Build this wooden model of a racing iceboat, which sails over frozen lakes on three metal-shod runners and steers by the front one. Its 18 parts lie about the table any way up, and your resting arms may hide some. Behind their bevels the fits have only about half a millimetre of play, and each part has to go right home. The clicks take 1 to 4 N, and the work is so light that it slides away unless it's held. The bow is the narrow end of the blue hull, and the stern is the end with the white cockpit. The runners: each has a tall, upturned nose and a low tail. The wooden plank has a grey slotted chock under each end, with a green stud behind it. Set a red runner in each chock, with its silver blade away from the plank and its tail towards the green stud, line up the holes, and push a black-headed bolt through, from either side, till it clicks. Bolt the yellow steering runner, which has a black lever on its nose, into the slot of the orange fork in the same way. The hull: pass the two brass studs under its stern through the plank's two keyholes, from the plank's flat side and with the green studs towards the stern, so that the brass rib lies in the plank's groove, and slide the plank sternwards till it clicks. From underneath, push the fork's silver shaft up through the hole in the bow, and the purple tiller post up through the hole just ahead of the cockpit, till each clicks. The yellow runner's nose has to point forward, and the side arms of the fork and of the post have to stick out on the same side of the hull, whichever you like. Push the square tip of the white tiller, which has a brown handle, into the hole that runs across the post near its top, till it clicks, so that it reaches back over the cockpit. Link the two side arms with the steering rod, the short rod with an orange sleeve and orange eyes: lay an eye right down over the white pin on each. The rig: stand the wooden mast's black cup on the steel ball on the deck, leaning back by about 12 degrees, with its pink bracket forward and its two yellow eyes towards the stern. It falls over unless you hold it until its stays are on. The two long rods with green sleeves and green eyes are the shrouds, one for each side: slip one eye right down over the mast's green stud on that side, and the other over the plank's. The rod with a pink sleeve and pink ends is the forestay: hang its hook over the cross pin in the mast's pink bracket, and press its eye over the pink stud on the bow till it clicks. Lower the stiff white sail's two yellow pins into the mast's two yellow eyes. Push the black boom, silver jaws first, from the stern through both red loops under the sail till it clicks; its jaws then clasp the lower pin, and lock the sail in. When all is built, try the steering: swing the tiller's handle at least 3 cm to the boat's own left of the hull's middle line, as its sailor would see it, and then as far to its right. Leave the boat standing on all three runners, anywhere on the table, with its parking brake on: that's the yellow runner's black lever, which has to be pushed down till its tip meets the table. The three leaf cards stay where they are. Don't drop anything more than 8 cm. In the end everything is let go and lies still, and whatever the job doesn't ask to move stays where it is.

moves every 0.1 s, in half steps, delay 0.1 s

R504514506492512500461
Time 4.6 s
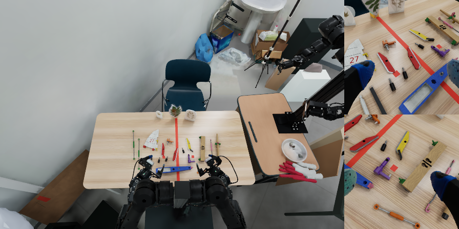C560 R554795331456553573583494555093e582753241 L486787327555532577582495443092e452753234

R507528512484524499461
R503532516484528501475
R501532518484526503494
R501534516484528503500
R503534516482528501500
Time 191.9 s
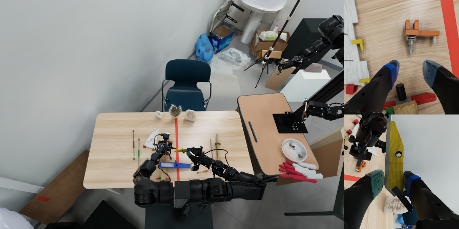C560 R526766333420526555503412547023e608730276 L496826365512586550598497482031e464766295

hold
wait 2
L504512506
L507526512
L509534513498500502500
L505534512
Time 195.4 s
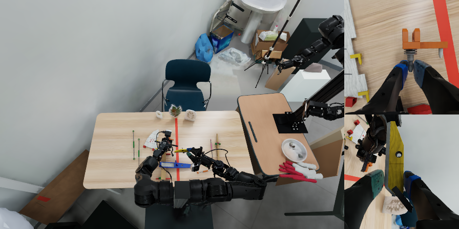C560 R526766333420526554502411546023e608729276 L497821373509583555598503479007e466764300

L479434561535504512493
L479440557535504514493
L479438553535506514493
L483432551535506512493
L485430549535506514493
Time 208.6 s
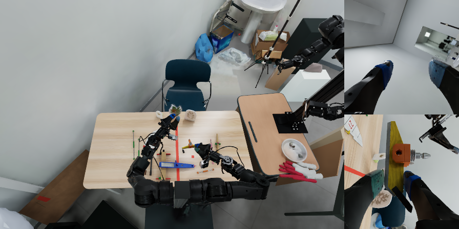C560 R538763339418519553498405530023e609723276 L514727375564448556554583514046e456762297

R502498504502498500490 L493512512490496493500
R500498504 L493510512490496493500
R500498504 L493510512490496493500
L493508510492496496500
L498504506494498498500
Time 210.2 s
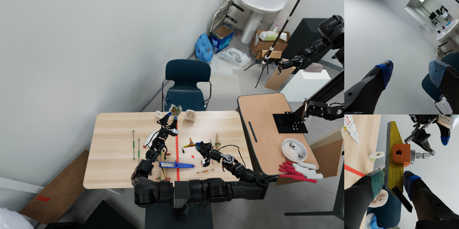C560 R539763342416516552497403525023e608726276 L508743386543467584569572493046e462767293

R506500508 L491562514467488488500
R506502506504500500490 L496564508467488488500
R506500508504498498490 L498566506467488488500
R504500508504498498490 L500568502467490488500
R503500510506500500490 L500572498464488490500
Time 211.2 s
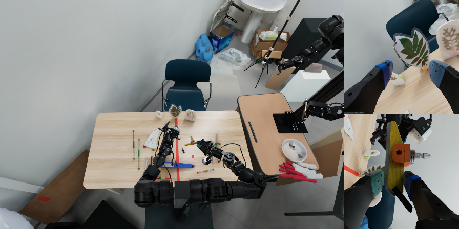C560 R541764346415513551495402518023e608730277 L508779386523519596585545471046e471771287

R502502504504500500490 L505542484480494497500e496500500
R504502506 L509558476472492495500e498500500
R502500506 L511544481480498497500
R502500506504498500490 L509542478480496497500
R502502506 L514554469472494495500
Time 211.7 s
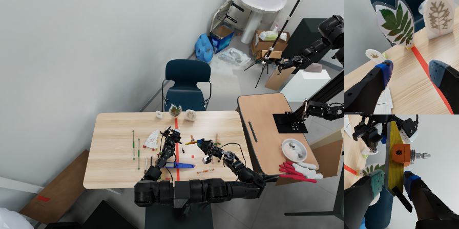C560 R542765347415513551495401516023e607732278 L509789382519535592587537468046e472771286

R502502506 L513544473476496495500
R502502506502500500490 L513542473478496497500e498500502
R502502506504498498490 L518552465472494495500e498500502
R502502506 L516542471478498499500
R502502506 L512536469480498499500
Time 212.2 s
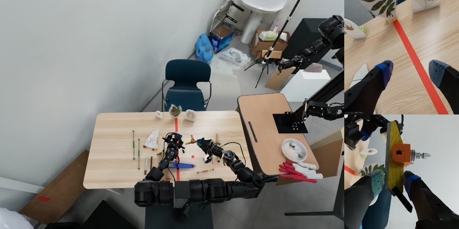C560 R542765348414512550494401513023e607734279 L513802373517556581590524465046e474772285

R500502506502500500490 L520544457472496495500
R500502504 L520540463476496495500
R500502504502500500490 L522536461478498495500e498498504
R502502504504500500490 L523542451472496497500e496498506
R500502504 L516534461478500501500
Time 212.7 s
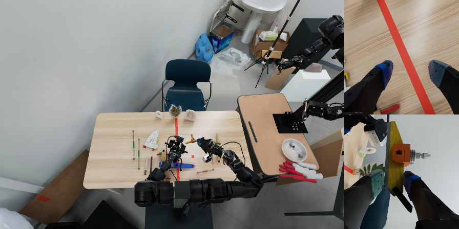C560 R542766349414511550494401511023e606735279 L519813362518572567593510463046e476772284

R500502504 L516526467480498499500
L522528461478498497500
R500502502 L522526461480498495500
R500502502502498500490 L514522469486500497500e494498508
L511522483490500499500e491496516
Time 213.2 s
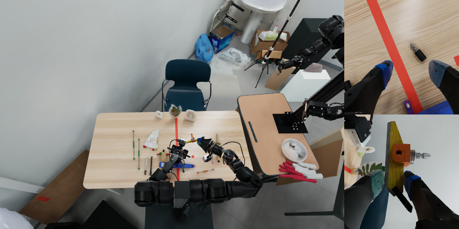C560 R542766350414510550494401510023e606736280 L524819352521582554593500464046e478772284

R500502502 L504522494494500504500
L504520498496498502500
R500502502 L510514499496500500500
L508512498496500500500
L506512500e497494516
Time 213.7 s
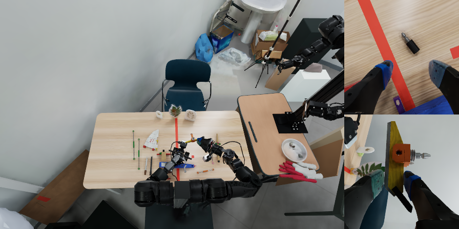C560 R542766351414510550494401509023e605737280 L525824350519585549593499464046e478772286

L506512500496500500500e495494518
L500512502
L498510502
L498504500
hold
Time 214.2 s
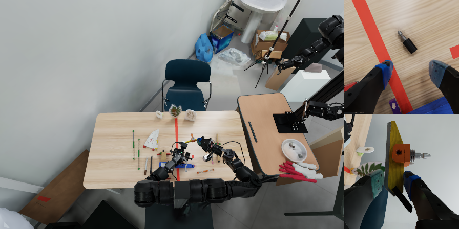C560 R542766351414510550494401509023e605737280 L526827350520586547593499464046e479771288

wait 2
L506512506
L509524511
L506520506
L504516508
L505516510
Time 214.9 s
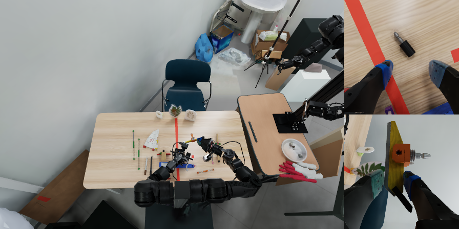C560 R542766351414510550494401509023e605737280 L528830351519586548593499464046e481770289

L507516510502502500500e505490520
L504512508e499492520
L497510510
L495512510
L500514508
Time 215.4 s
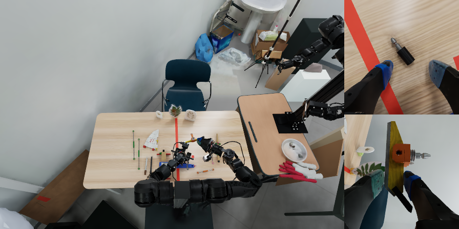C560 R542766351414510550494401509023e605737280 L528834353520586548593499463046e483769292

L504506506
L500504506
L502504508e499492516
L500502506e497494514
L496502504
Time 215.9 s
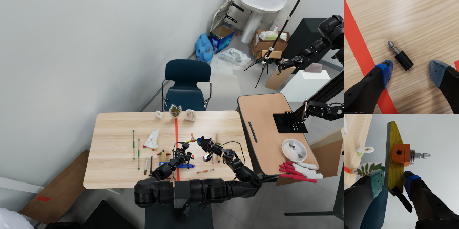C560 R542766351414510550494401509023e605737280 L530835354521585548593498463046e484768294

L496502502500500502460
L496500502500500502460
L496500502500500502468
L496500502500500502487
L496500502500500502488
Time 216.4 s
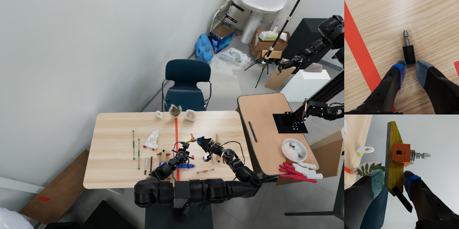C560 R542766351414510550494401509023e605737280 L530835354521585548593498463013e484768294

L496500502500500500488
L496500502500500500488
L494502502
L494502502
L494502502
L494500504
L496500502
L494500502
L494502502
L494502502
L494502504
L496500502
L496500502
L496500502
L496502502
L496502502502498502515
L496500502502498502515
L496500502500500502512
hold
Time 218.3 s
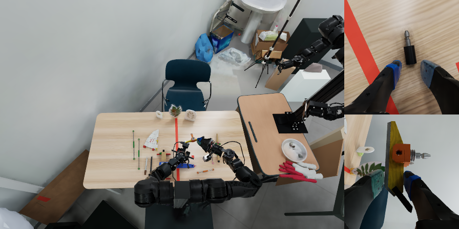C560 R542766351414510550494401509023e605737280 L530835354520585548593498463026e484768295

hold
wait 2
L502500504500504500500
L506498508500506500500
L505500510500506500500
L508500508
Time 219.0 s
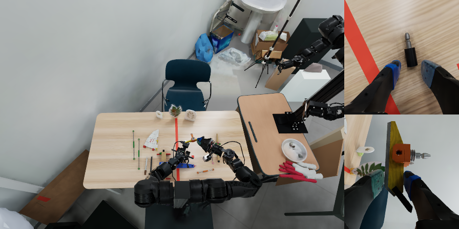C560 R542766351414510550494401509023e605737280 L530835355521586547592499460027e484767296

L504500504
hold
L500500500500502500473
L500500500500502500473
L502500500502500500486
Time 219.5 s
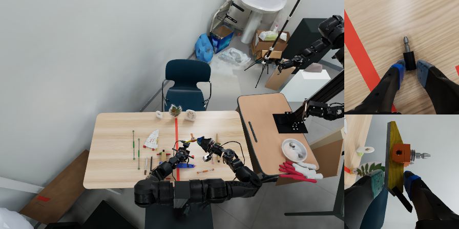C560 R542766351414510550494401509023e605737280 L531835356522586547591499459014e485767296

L502500502502500500487
L500500500500500500487
L500494498
L500486500
L502474502
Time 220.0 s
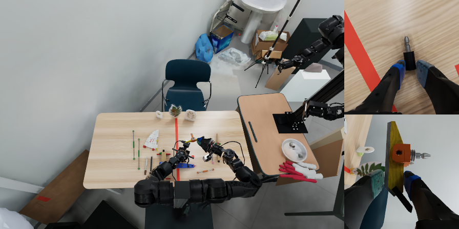C560 R542766351414510550494401509023e605737280 L531834355522586546591499459014e484767297

L500468502e473496511
L502462502e471496512
L502460506
L504472504
L504488502
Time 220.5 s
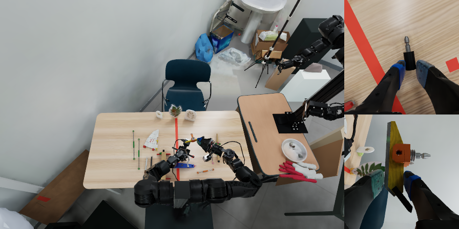C560 R542766351414510550494401509023e605737280 L531827355522586546591499459014e479766298

hold
hold
hold
L484476491498500492490
L469452482497500486490
L469450482497500486490
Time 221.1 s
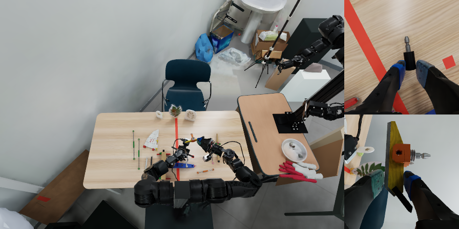C560 R542766351414510550494401509023e605737280 L527822354525586545591496459014e474766297

L473452475495500482490
L468452468493500478490
L458456468493500480490
L460454466493502480490
L462452462493502478490
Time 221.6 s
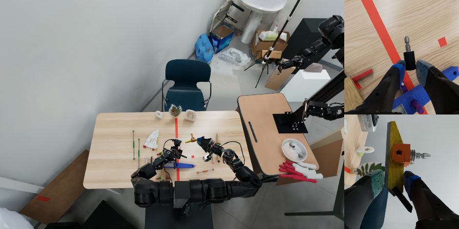C560 R542766351414510550494401509023e605737280 L518812346539583540589478460014e458766290

L462454466495500480490e450494453
L464454464493500480490e455492452
L466452460493500478490
L462454466495500480490
R476518495502510498490 L464454462493502480490
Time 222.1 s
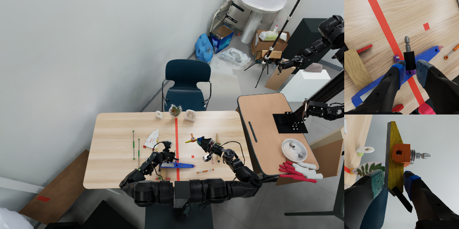C560 R542766351414510550494401509023e605738280 L509801336554577534583459462014e445763279

R452536489502522498490 L464450460493500480490
R439540475498520502490 L468454464495500482490
R441540475498520504490 L484468491497500486490
R443540479500524502490 L497478516499500490490
R443540477500522502490 L503482524500500492490e520518509
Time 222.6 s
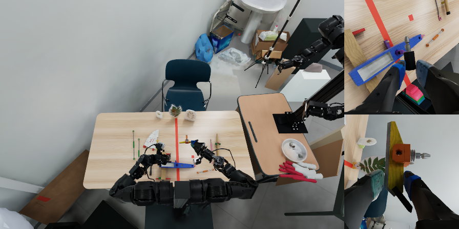C560 R531775349427509568494400507023e601745278 L503791331565571529576446464014e438758272

R441540477500522502490 L501488520e522520503
R443542481498522502490 L499494510
R445538479498520502490
R467526486498514502490
R475526489498510500490
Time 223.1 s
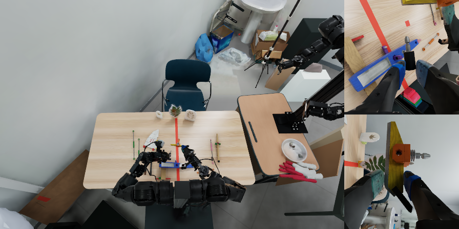C560 R518783346440507580498400507023e592758275 L504790333566569530575445463014e440760273

R478524493500512498490 Le514512495
R475522489498510500490 Le516514495
R479520489498508500490
R484518493498506500490
R486516493498506500490
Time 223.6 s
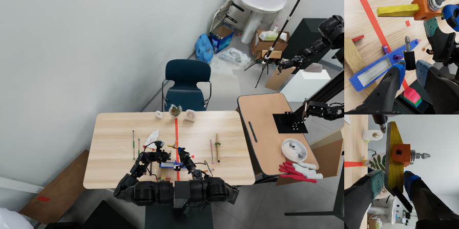C560 R513787345447507585498400507023e585764273 L504790333566569530575445463014e442762272

R488514493500506498490
R486512493
R488514493498504498490 Le512510497
R490510495 Le514510497
R494508494
